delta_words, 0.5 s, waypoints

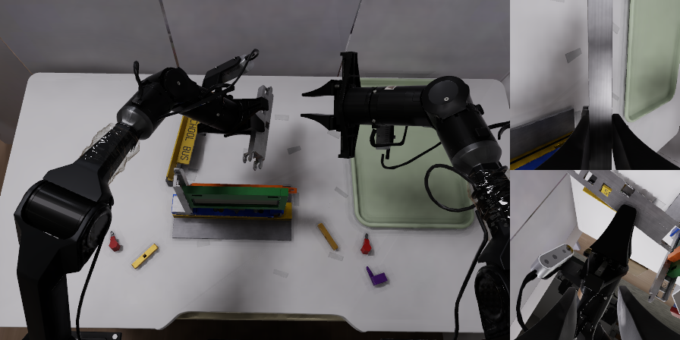R 100 638 371, -75 57 33, 1 52 -86, 27. L 9 764 394, 66 75 8, 75 -66 -1, 14. Camera 929, 1 93 37, 100 -1 0

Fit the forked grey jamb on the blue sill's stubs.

R right 0 tipaway 0 open 1 L right 11 up 88 near 8 tipnear 21 ccw 20 tipright 21 close 14
